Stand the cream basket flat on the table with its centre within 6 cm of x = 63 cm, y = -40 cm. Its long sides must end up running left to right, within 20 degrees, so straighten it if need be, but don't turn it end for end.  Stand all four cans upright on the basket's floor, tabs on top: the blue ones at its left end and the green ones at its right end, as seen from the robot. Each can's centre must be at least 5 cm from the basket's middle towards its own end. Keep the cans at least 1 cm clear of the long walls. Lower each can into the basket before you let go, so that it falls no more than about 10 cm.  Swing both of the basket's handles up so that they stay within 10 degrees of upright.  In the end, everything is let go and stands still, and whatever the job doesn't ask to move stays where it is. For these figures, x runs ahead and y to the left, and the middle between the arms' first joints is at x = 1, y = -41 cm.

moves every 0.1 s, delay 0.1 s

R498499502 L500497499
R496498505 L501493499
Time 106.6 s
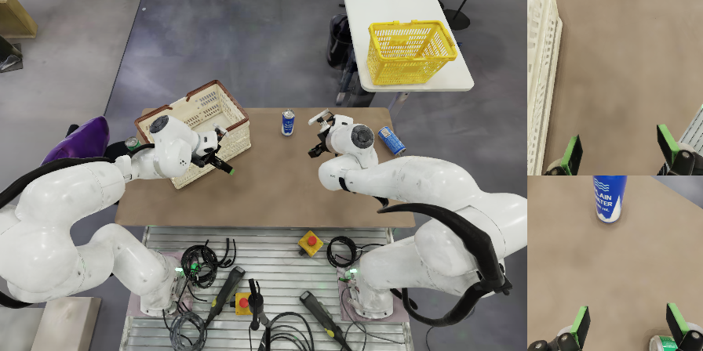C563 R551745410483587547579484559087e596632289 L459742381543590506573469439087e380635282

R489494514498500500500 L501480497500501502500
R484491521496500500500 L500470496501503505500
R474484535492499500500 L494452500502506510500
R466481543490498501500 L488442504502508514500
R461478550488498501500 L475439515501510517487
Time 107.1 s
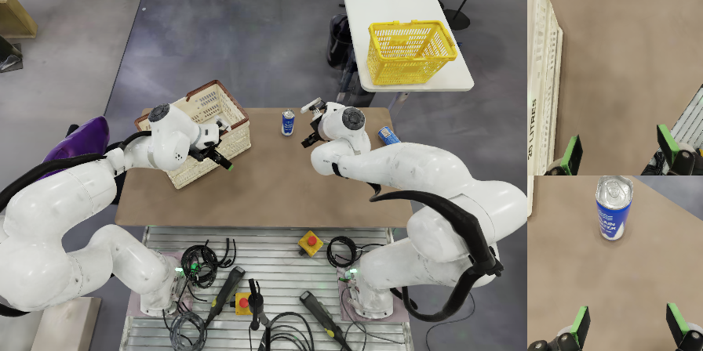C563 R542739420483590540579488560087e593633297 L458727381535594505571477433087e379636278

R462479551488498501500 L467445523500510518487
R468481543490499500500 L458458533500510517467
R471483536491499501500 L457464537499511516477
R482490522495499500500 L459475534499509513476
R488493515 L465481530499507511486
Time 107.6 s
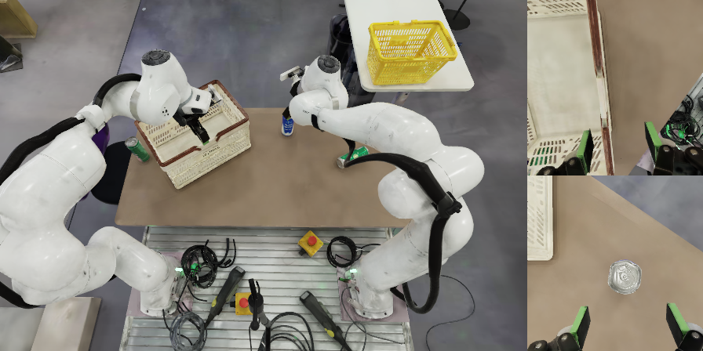C563 R525730441481595524578500563087e585639318 L438704394507600501560497420059e384635283

R496498505 L477490519499504506495
L485493512
L494497505
L499499501
L501500500
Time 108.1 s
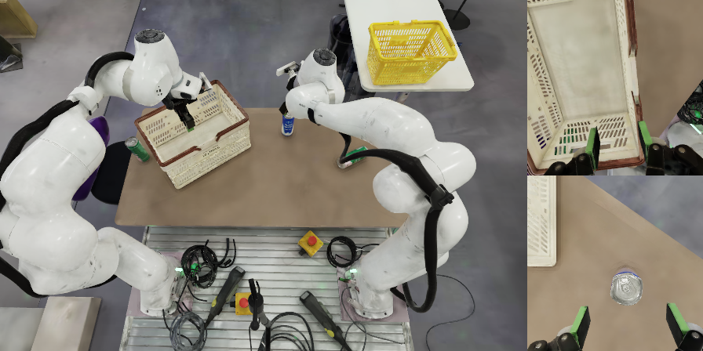C563 R523729443481595523577500564087e584640322 L429699402499600500557500418049e387634289

L501499500
hold
hold
hold
hold
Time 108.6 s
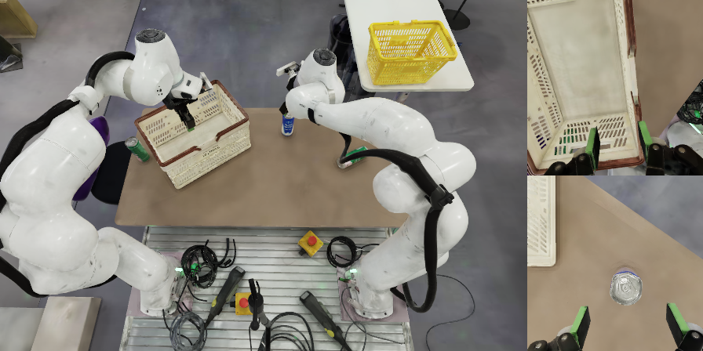C563 R523729443481595523577500564087e584640322 L429699402499600500557500418049e387634290

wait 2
R499508501 L504506499
R498516503 L509512498
R497528505 L519525496
R496532506 L526533494
R496527505 L525539494
R496520504 L520539496
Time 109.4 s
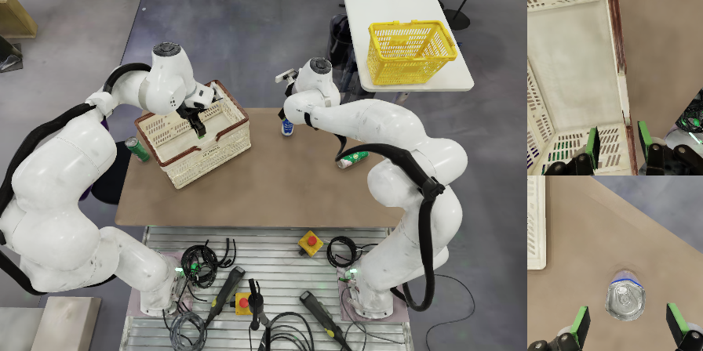C563 R522740445481596523577500563087e582643326 L438710400499600499557500417049e388634291

R497515503 L510532498
R497516503 L505526499
R498513502 L500519500
R498508501 L500518500
R499502500500500501460 L499517501
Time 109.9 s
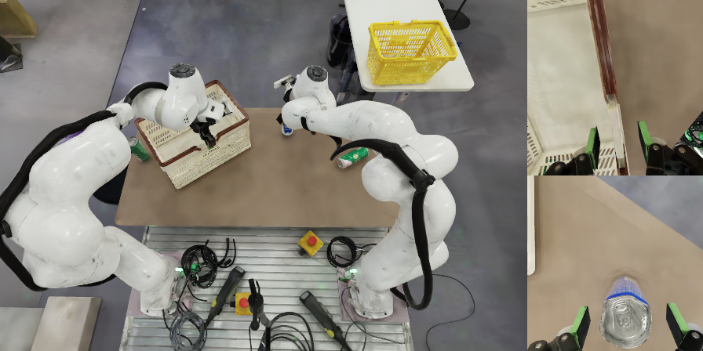C563 R521748446481596523577500563087e580645330 L442724399499600500557500418049e390634293

R499500500500500501460 L500516501
R499501500500500500460 L499512501
R499501500500500500460 L499508500
R499501500500500500460 L499503500501499500460
R500500501500500500460 L500501500501499500460
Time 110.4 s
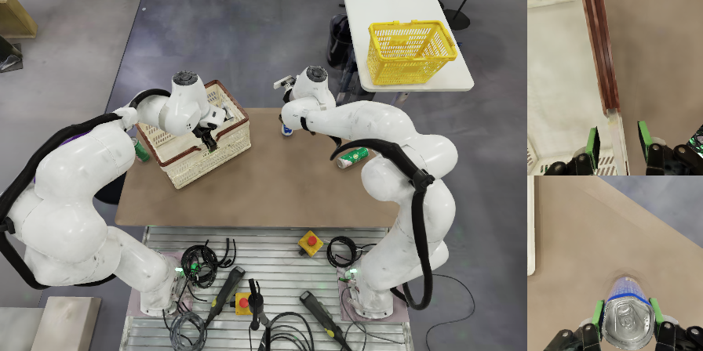C563 R521749446481596522577500563053e580645331 L442730399499600500557500418048e391634295

R500500500500500500460 L499500500500500500460
R500500500500500500460 L499500500500501500463
L499500500500501500473
L499500500500500500483
L499500500500500500489
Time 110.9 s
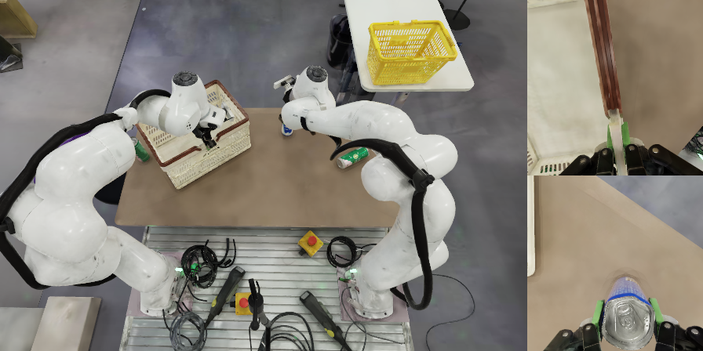C563 R521749446481596523577500563053e580645330 L442731399499600500557500418010e391634295

L499500500500500500489
R500496500 L499498500500500500489
R501492500 L499495500
R504479500501501501490 L501489500500501500490
R507467499 L502482500
R520452498503503503490 L512475502501506500490
R530444498504504504490 L520472503501509500490
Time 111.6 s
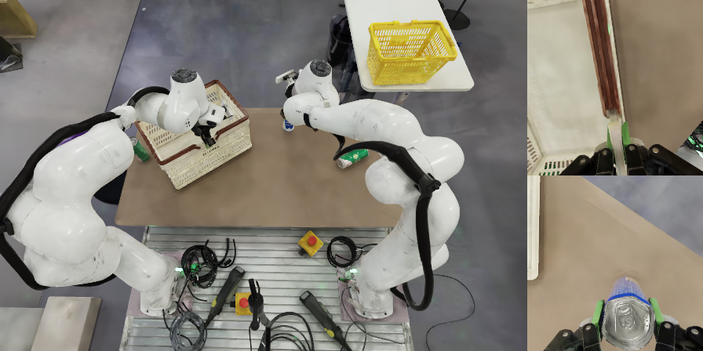C563 R523739447480595525579500562053e583643326 L442727399499600500555500417010e391634295

R544443498506505504490 L540478509501514500490
R547448497505504504490 L552487512500518500490
R550454498505504505490 L564497515500520500490
R554455498505504505490 L564498515501520500490
R557458498505504505490 L560496514501520500490
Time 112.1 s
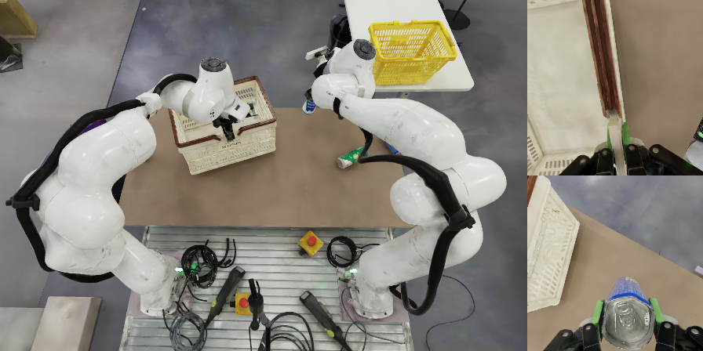C563 R547712448475590536584501555053e592635311 L466722403499600500528500404010e400635305

R556460497505504505490 L560495513501519500490
R549468498504503504490 L553496512500515500490
R541473498503503503490 L546496512501512500490
R524483498 L527495508500507500490
R516488500 L518493506
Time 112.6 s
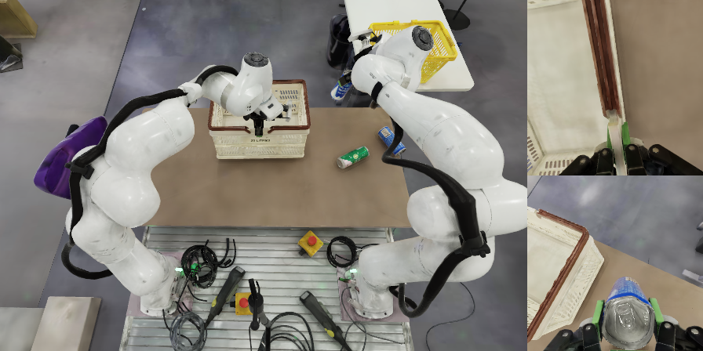C563 R572695448472585544587504549053e597633300 L492724409499600500500500400010e414641318

R505495500 L507493503
R501497500 L504494502
L502495501
L501495501
L502494501
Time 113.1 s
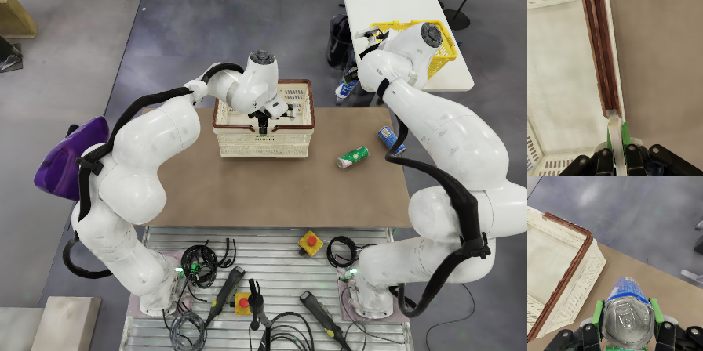C563 R575693448472585544587504549053e598633300 L495723409499600499498499400010e416643320

L502494501
L501496501
hold
hold
hold
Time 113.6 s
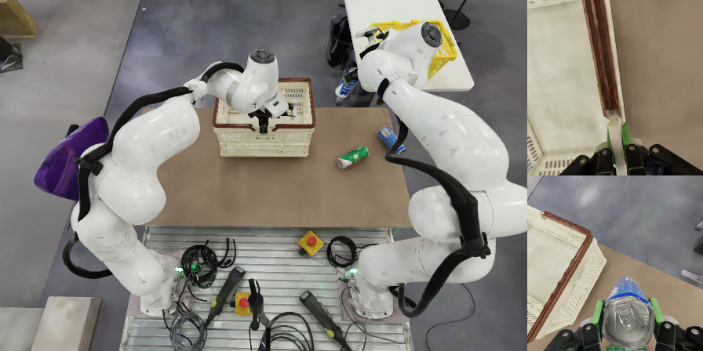C563 R575693448472585544587504549053e598633299 L495722410499600500499500400010e416642320

hold
L500504500
L500508500
L500514500
L501517501
L501516501
L500513501
L499509499
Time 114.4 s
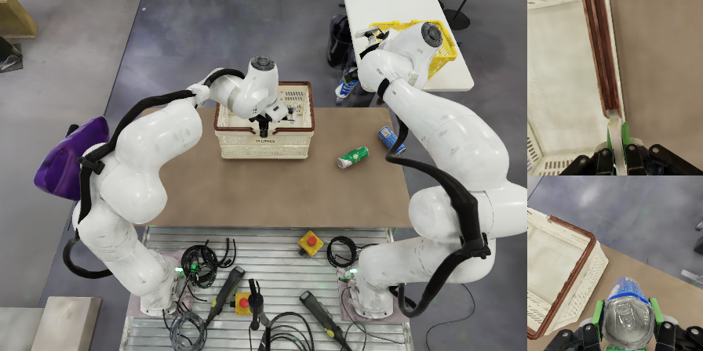C563 R575693448472585544587504549053e598633299 L495728410500600501498501400010e417643321

L499509498
L499507498500500500534
L499505499500500500534
L499504498499500500534
L499505497498500501525
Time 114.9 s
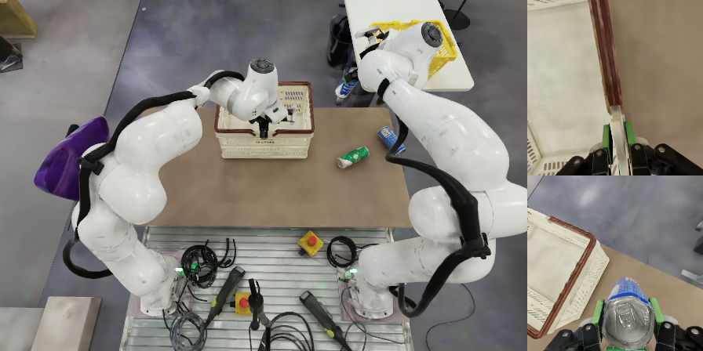C563 R575693448472585544587504549053e598633299 L495729410500600502498502400024e417643320

L499506497498500501516
L501504500499500500506
hold
hold
hold
